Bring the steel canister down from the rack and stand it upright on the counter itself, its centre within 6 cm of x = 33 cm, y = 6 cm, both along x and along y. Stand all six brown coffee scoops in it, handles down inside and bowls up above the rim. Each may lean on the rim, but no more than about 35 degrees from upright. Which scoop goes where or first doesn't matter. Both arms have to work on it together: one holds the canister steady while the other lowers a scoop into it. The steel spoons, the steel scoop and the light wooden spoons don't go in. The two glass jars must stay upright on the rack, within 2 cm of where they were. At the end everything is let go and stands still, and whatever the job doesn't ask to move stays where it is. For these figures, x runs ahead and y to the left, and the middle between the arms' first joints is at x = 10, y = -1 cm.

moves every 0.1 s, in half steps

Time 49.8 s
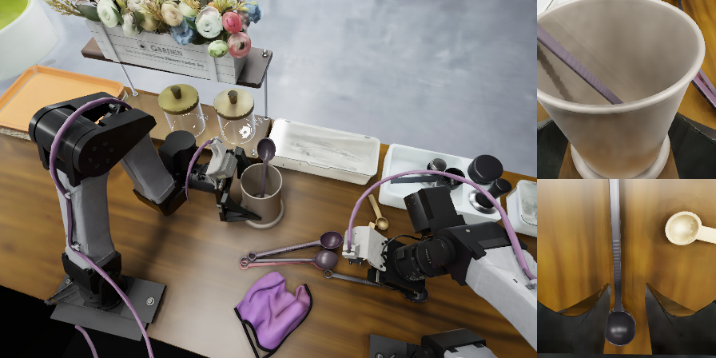C558 R557666295464593510523498597032 L498660336598507479479501402084

R507540476489500498500
R506530478491500498468
R506524480492500500468
R506522480491500498486
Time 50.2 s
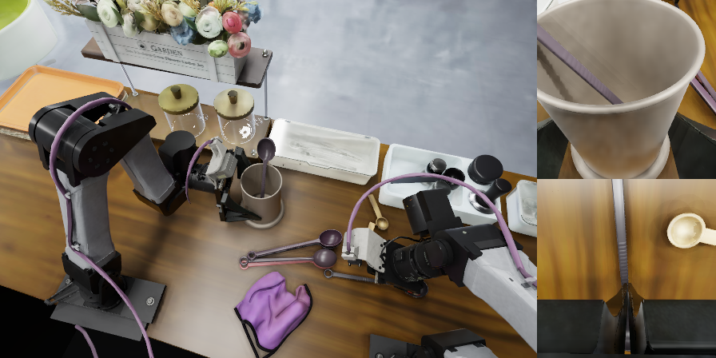C558 R557667295463592510523498597000 L498660336598507479479501402084

R508524478491500498500
R507524476489502498500
R507524476489502498500
R505506485493500497500
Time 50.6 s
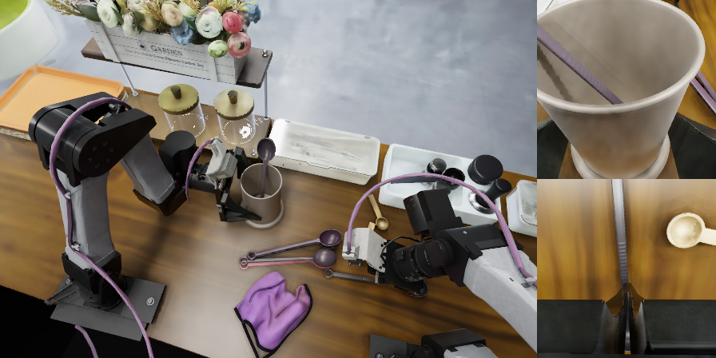C558 R557667295463592510523498597000 L498660336598507479479501402084

R504490491498500498500
R504460491
R505430495
R499434516510502500500
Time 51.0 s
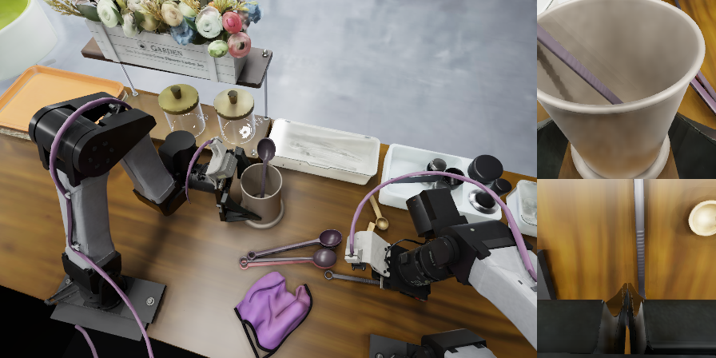C558 R557663291464593505523503597000 L498660336598507479479501402084

R498454527515502501500
R499478515508502500500
R500484510
R498484511
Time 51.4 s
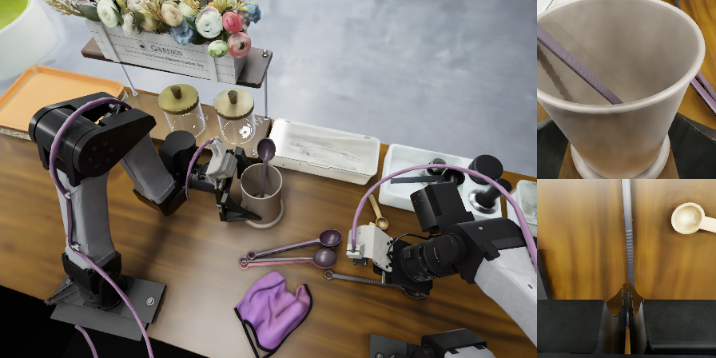C558 R557660293464593508523500597000 L498660336598507479479501402084

R498484511
R498486511
R499492506
R500496502
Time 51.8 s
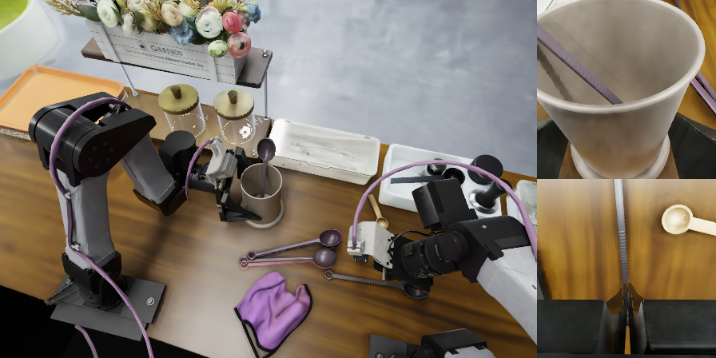C558 R557659294464593511523498597000 L498660336598507479479501402084

hold
hold
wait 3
R496518491492496500519
R494534483485490497519
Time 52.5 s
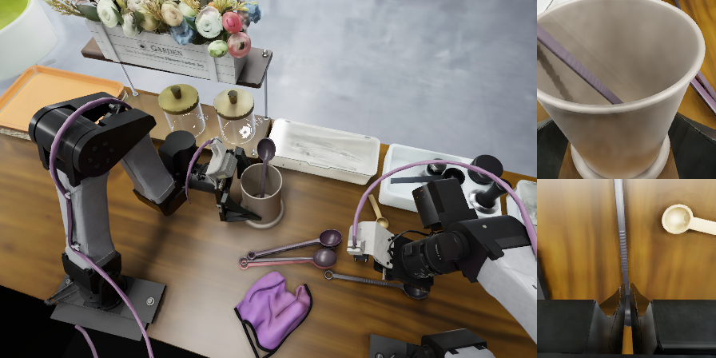C558 R557659294464593510523499597011 L498660336598507479479501402084

R493548479483492498527
R496554482489492498513
R498556480492494500506
R499554478492494500500
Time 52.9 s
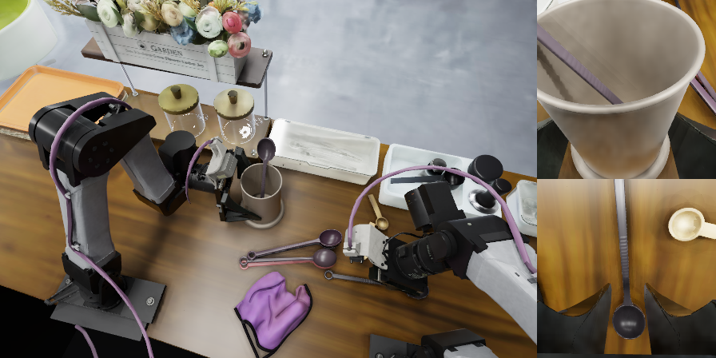C558 R557664294464593507523502597031 L498660336598507479479501402084

R499548478492494500500
R499542478492494500494
R497538478492494500494
R498538480494494499500
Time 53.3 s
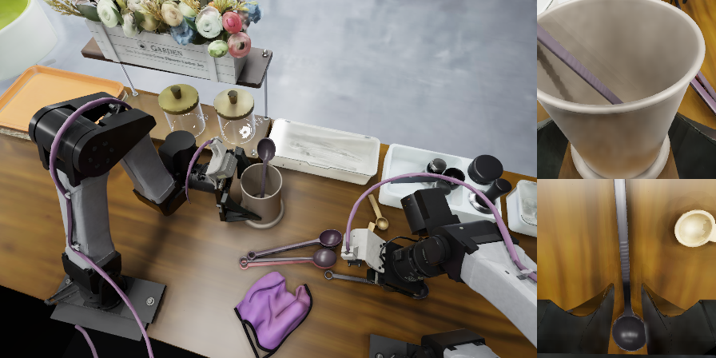C558 R557668294464593507523502597025 L498660336598507479479501402084

R497530484496494501494
R496522489498494500494
R496516491
R497516486496494501500
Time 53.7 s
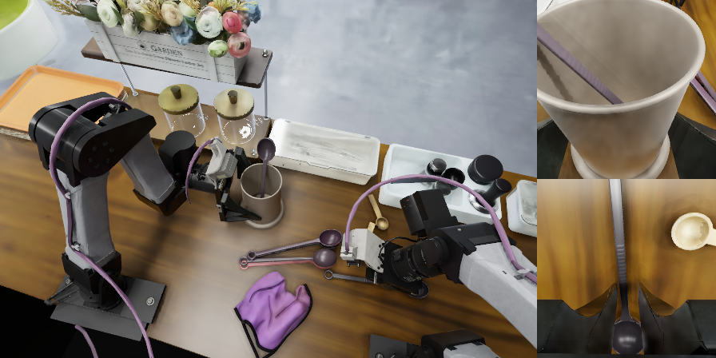C558 R557669295464593508523501597019 L498660336598507479479501402084

R497518486496494501500
R497518486496494501500
R497518484496494501500
R497518484496494499500
